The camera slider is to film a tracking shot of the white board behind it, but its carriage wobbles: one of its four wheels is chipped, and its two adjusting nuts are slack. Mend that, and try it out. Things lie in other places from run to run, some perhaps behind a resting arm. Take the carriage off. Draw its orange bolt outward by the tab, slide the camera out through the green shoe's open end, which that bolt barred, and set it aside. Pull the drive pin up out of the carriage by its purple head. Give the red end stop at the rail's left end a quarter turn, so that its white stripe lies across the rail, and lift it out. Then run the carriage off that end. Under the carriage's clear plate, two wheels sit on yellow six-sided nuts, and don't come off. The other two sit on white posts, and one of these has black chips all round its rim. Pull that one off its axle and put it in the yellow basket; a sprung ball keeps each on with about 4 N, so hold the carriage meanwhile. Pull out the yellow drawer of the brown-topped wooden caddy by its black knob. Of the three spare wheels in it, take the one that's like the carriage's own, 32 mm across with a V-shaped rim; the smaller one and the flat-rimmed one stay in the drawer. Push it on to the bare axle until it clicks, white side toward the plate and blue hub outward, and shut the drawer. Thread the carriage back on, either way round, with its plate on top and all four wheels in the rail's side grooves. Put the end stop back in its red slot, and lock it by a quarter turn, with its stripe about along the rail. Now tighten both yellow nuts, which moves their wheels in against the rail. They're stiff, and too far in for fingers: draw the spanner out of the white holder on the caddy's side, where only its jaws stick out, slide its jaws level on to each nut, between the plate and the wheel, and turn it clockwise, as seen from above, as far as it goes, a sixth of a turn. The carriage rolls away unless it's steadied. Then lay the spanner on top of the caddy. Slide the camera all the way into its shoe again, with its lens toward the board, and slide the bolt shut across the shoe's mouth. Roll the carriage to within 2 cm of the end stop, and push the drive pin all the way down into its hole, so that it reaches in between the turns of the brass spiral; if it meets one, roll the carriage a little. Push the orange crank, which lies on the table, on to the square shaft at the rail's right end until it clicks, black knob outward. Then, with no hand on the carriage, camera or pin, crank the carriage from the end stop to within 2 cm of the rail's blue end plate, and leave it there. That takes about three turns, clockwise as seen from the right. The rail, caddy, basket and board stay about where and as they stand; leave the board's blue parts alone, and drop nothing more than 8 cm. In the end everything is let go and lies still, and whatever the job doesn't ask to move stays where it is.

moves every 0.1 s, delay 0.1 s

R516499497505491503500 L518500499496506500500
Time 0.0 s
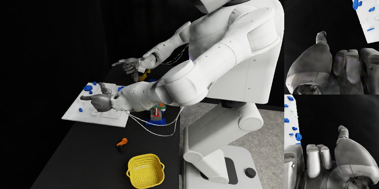C538 R458635500425493434556440443093e575595542 L436633425453521586424541449094e530573356

R531498493511482507500 L536500499493511500500
R538497495516476509500 L550499494488516501493
R541495494519472509500 L561498494484522501494
R538495496521472507491 L562496491481523501484
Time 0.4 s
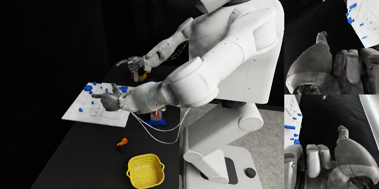C538 R472634497449502414577457453093e579589549 L454633425473533590414534462089e533565347

R536494496523473507491 L562494493480524501486
R534494496525474506492e512480514 L562495493479524501480
R533495495526475505495e512481513 L561495494478523502485
R533496495527477505493 L562496495479523504482
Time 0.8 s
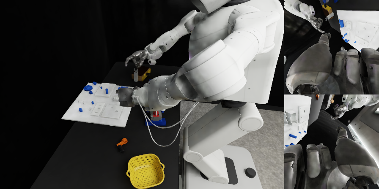C538 R488632494487533406595478479080e584580556 L483633423505561579404525487060e539550335

R532496495528479505500 L562497496479523505488
R530497495530481506500 L558500498481520506495
R529498494531482506500 L554503499484518507500
R527501493531484506500 L539508501489514506500
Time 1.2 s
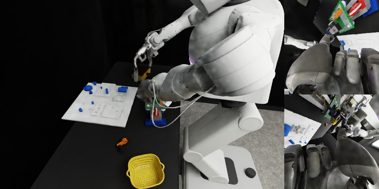C538 R502632491510571430599489503073e588571560 L511633422522583552402517514043e546543330

R525503492530486508500 L525511504493510506500
R518506492524490507500 L513507503497505503500
R512508492518493505500 L503501501
R506505495509497503500
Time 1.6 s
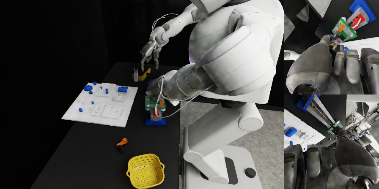C538 R512634487512593466598494518073e590566561 L520636422522588541404513524042e546542330

hold
hold
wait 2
R502506488494500499489 L502513504502497501500
R503512475488500498489 L505526508503494501500
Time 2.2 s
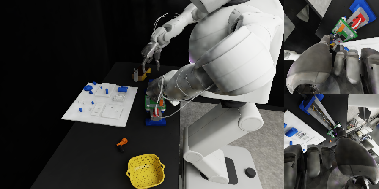C538 R513635484511594467598496519066e588568560 L520638423520588544403511522042e544545332

R506518465479501497478 L509534509504490499492
R508521458472503497482 L510536510506487498492
R509523457471507498486 L508528508505490498500
R509523456470510499492 L507520506504493498500
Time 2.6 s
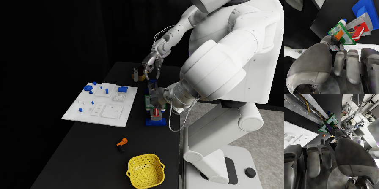C538 R515644468510574434599500514037e584577556 L523651427514584553401512507033e537553338

R507521462476510499500 L503510503502496499469
R504518468483509499500 L502503501500499499469
R501513477489507500500 L500500500500500500489
R501509484494504500500 L500500500500500500489e506504495
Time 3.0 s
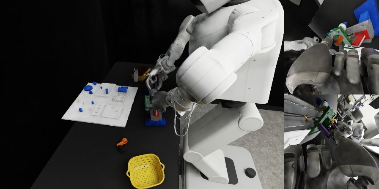C538 R517652454499553415600501500033e581588550 L524653428513583555401513504015e536557339

R500504492497502500468 L500500500500500500489e506504495
R500501498499500500468
R499500500500500500490
R499500500500500500490
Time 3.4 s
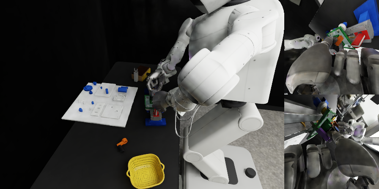C538 R517653452498551414600501499014e581591548 L524653427513583555401513504015e537557339

R499500500500501500490
hold
hold
hold
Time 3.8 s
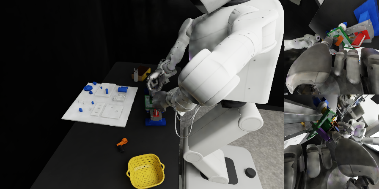C538 R517653452498551414600501499014e581591548 L523653428513583555401513504014e538557338

hold
L500500491
L500500483
L500500484
L500500488
